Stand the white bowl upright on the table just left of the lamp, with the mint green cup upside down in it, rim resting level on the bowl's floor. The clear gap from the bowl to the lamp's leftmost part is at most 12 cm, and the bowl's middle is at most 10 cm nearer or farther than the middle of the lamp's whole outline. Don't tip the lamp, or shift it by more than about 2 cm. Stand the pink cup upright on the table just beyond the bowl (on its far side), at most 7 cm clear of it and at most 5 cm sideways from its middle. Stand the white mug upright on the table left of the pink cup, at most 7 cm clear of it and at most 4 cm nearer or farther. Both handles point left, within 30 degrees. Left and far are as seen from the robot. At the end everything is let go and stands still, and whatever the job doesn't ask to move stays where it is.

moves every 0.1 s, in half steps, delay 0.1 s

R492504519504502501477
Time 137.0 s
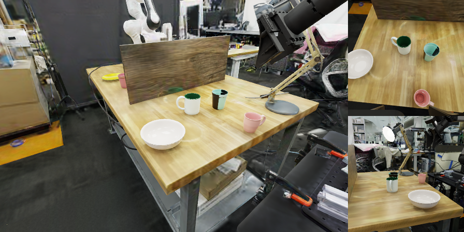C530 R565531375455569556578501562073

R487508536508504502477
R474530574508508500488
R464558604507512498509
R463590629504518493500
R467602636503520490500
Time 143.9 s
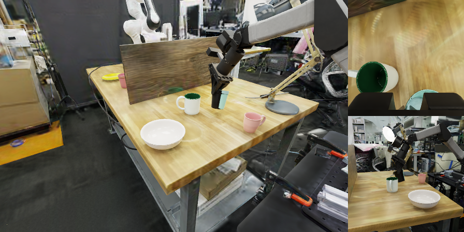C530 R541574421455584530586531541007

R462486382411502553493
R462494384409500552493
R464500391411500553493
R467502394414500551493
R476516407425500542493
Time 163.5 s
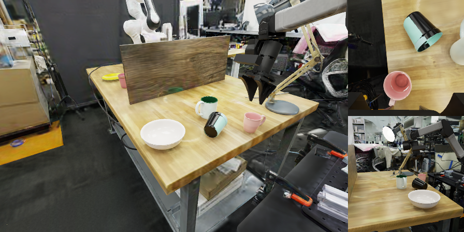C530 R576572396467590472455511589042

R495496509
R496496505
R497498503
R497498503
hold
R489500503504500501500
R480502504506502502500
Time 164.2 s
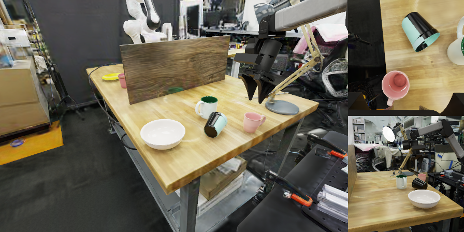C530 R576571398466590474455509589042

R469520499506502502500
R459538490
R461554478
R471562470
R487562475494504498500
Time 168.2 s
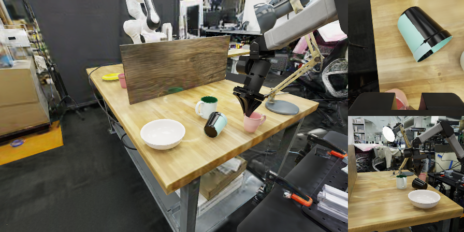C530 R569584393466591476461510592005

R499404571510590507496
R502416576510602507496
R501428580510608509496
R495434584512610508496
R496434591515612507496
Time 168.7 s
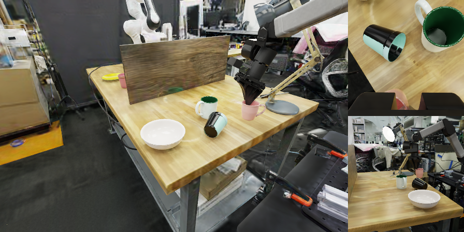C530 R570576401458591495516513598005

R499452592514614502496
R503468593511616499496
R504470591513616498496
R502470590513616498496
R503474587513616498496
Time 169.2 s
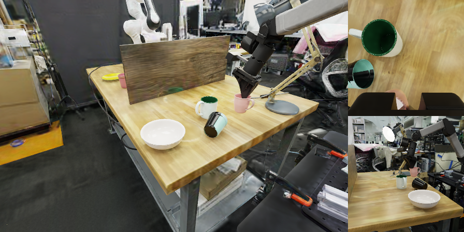C530 R569573410467592519573512567005

R502480584511616497496
R504490578509616497496
R501498571507616496496
R500504561506616495496
R501506551504616495496
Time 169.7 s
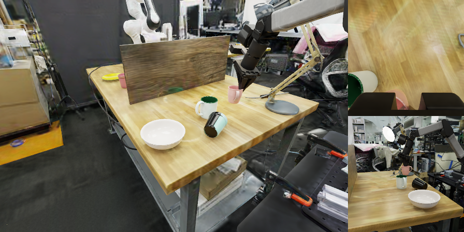C530 R568571422488592538599510508005

R502514542502612494496
R502520536502610494496
R495536532504590495496
R489546528506572495496
R492554519506546495496
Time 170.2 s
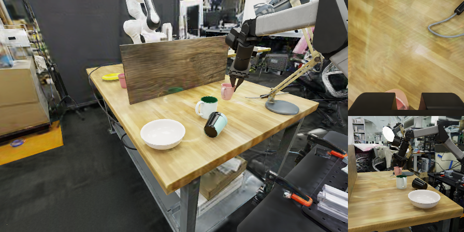C530 R564575430511591539587510452005

R496556513506528495496
R503548511504516495496
R507548511504510493496
R509550513504506493496
R509550511504504493496
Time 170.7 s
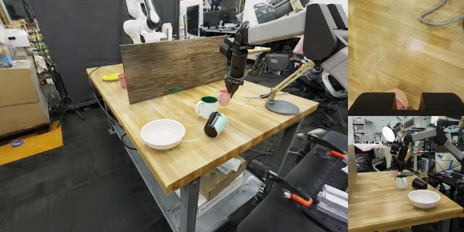C530 R563582429515592537582509444005

R507542512504504493496
R507534512506504493496
R506526516508504494496
R504522516507504496496
R504516516507504496496
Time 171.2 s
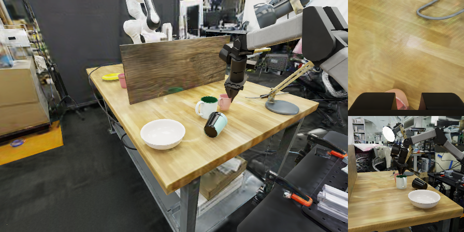C530 R564586428516592535582507443005

R504514516507502496496
R504514516507502496496
R504514514506502495496
R505512512506502495496
R503510509
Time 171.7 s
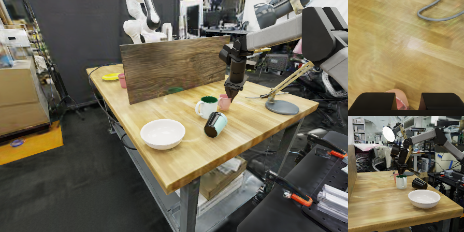C530 R564587430517591537582508443005

R503508505
R500506500
hold
hold
hold
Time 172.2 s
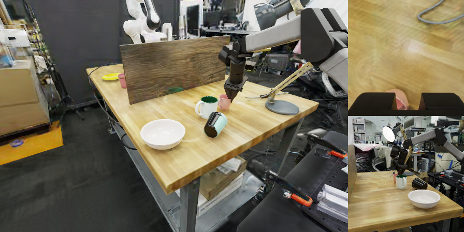C530 R564587431518590539581508443005

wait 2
R501502498498500499540
R501502498498500499540
R501502498498500499533
R501500498498500499512
R501466496502500501500
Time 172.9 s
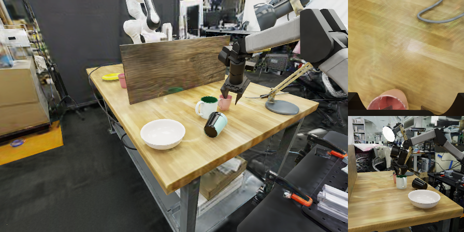C530 R564588431519590538581508442046

R502432494503500503500
R507398483500498500500
R511364472498498499500
R489328476511482499500
R470308474520468498500
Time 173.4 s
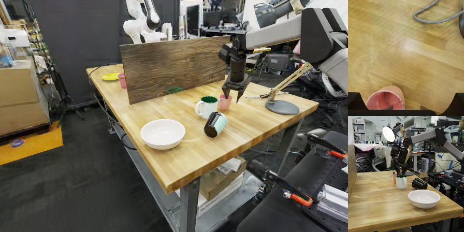C530 R565582429520591536582505443045

R436326449527442494500
R412352432531422488500
R402400402527410481500
R396440395526404476500
R400466397525402474500
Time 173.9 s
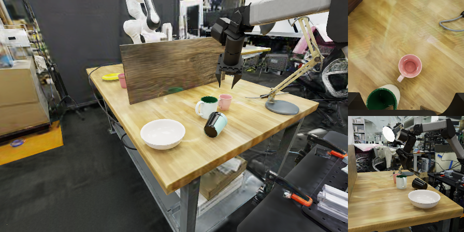C530 R547564411506586550599501485045

R402472402524402476500
R402466408527404479500
R400456409528404483500
R399476407527402481500
R397500404521402477500
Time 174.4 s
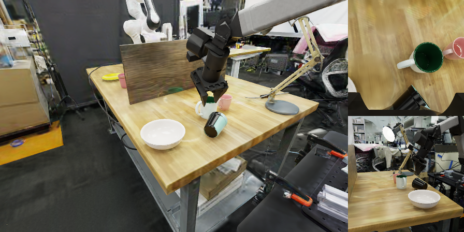C530 R529569387491585553590485540045

R400506401520402477500
R400504401520400477500
R401512399518400476500
R403526393514400475500
R411528400511412476500
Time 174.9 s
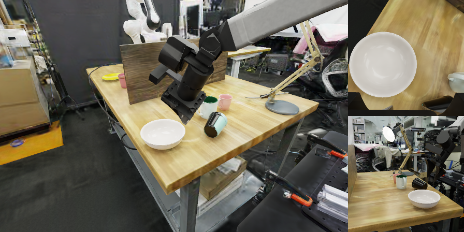C530 R508573361470583548541466585045

R412518411507422483500
R425494444506444495500
R441478468503462503500
R462472488502478507500
R472476504500486506500
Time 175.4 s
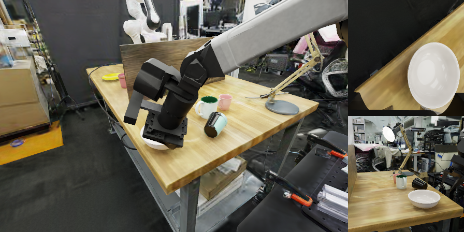C530 R498579347464585539508461592045

R475480505500490506500
R476480503500492506500
R478480504498492506500
R478480504498492508500
R482482503498494506500
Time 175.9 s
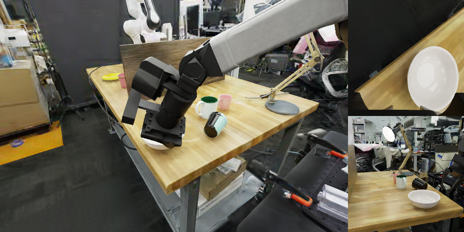C530 R496578347463584539506461592045

R491490503
R497492503
R501496504
R503498503
hold
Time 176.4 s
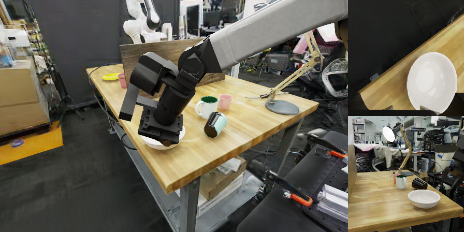C530 R495577347460584537505462592045

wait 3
R496502505
R491508508
R476520516
R462532522501500502500
R461548526
R469560526
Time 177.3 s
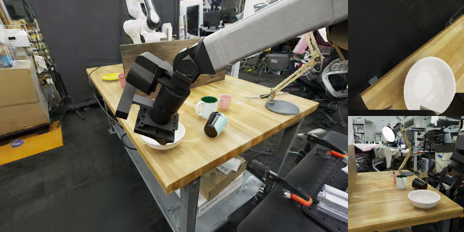C530 R490579350459583538506461592045

R479558523
R483552522
R488540517
R488532513
R491526510
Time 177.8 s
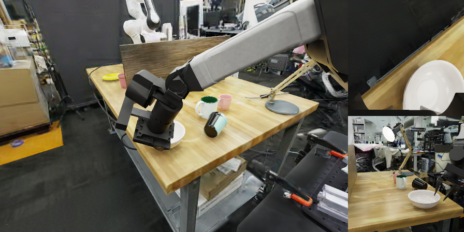C530 R489587354460584538506461592045

R494528505
R499528502
R502528501
R506528500498500493500
R506528500498500493500
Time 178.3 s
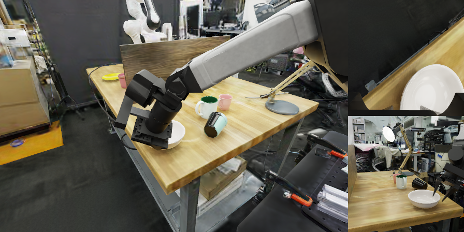C530 R487588355458582538507461592045

R506526500498500493500
R506520500
R504512499
R502506501
hold
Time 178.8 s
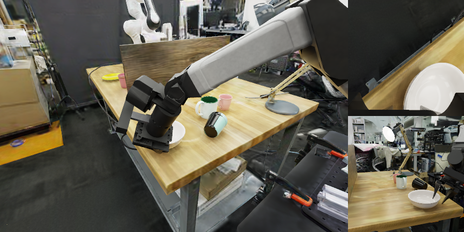C530 R487591355460583538506461592045

hold
R507502498
R509504498
R507504498
R507504498
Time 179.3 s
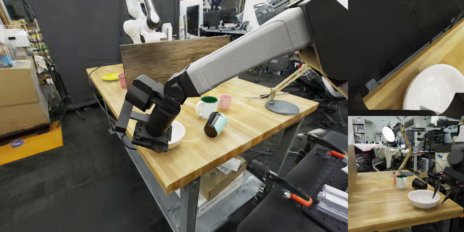C530 R487591355460583538506461592045

R504504499
R502502499
hold
R502502499500500500460
R500502500500500500460
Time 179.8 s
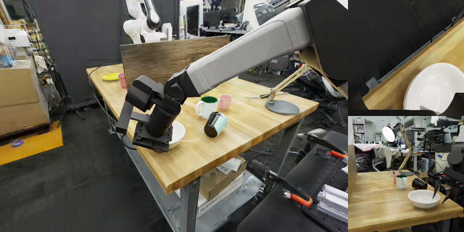C530 R488591355460584538505461592030

R500502500500500500470
R500500500500500500492
R500500500502500501495
R500500500500500500495
R502500501500500500495
R500470500501500502495
R499438502502500507495
R511410505503498505495
R520382508503498505495
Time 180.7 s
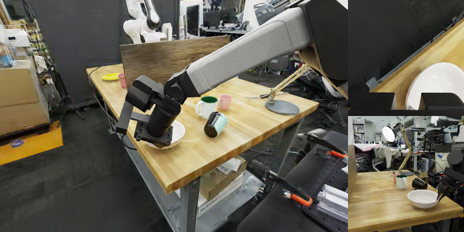C530 R488591355461584537505462592005

R546350522503498509495
R562326537507498517495
R593330551509496519495
R612350559511496518495
R624384560511496514495
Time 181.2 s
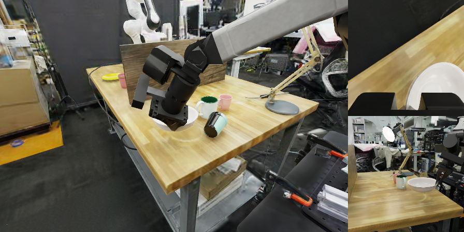C530 R502574359461585535504463593005

R621410557511494514495
R617424556511492514495
R612426557512490516495
R611428561516490517495
R608430564517488520495
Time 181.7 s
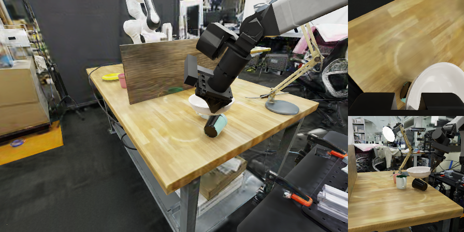C530 R536565371465587533504466594005

R608440564520488518495
R608450566520486517495
R604464569524486518495
R601474574526486516495
R584514574525490514495
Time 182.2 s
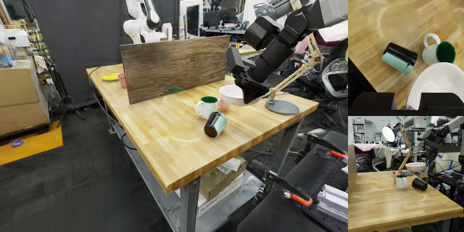C530 R562564381463587534505465594005

R567548575524492511495
R535566557522494511495
R511576545518494510495
R492564533518494510495
R481546530518494510495
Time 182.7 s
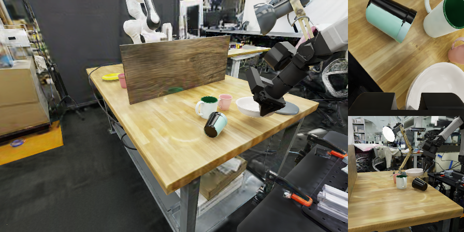C530 R580582386465588533506467594005

R478522533522496511495
R478510537522496511495
R480504532520498510495
R485510521515498507496
R490510512509498505495
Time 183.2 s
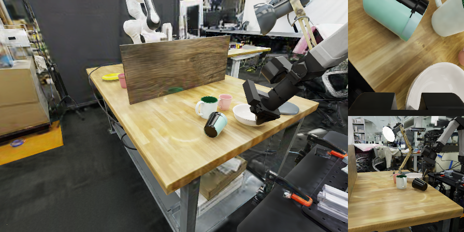C530 R578591388462586535505464593005

R494508507507498504495
R495506503505498504495
R496506499
R496506499
R497506497
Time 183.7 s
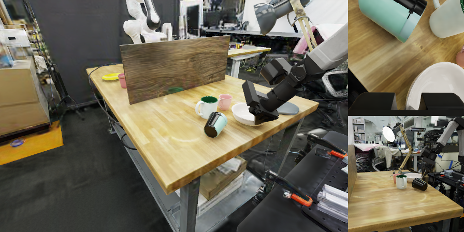C530 R578591389462585537505462592005

R497506497
R497506497
R499504498
R499504498
R499502496
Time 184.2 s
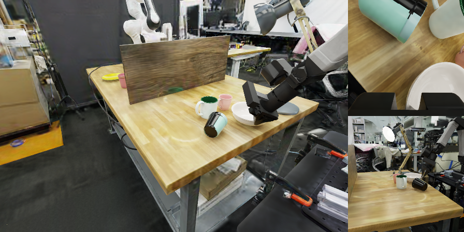C530 R577591389461584538505461592005

R499502496
R499502496
R499502496
R501502496
R501502496
R501502496498500499540
R501502496498500499540
R501502496498500499540
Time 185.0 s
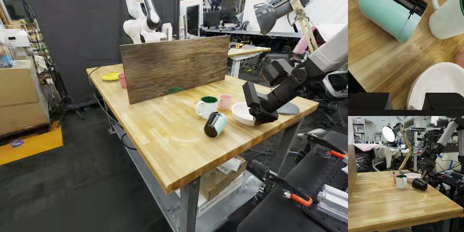C530 R577592389460584537505461592032

R500496500500502500522
R501472498
R502452492504502501500
R514426473501502496500
R523400459500502494500
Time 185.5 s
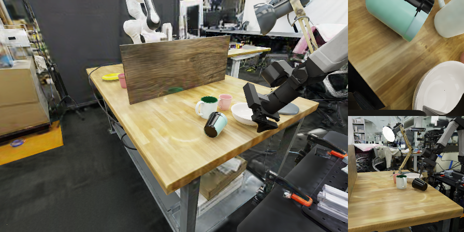C530 R578590387461585536505463593054

R518406460495492474500
R512426466491482453500
R478438497495466434500
R456440522501454419500
R436450527504446411500
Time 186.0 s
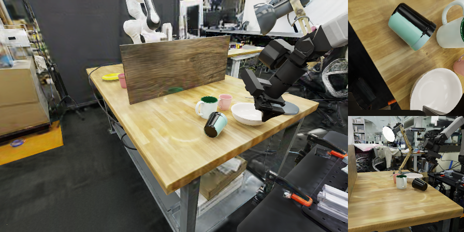C530 R571575383473592528481467592054

R433452522507440408500
R434452509511438407500
R434448505515436408500
R426450496519436416500
R416450494521438423500
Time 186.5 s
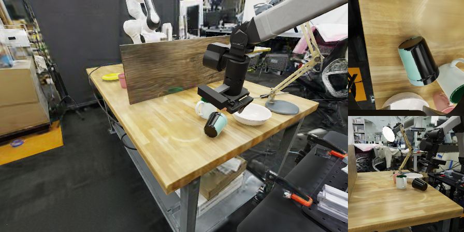C530 R548571384508596528431485571054

R426468495520450441500
R436484497518462460500
R474494505514478473500
R497496511512490483500
R503486518511496491500
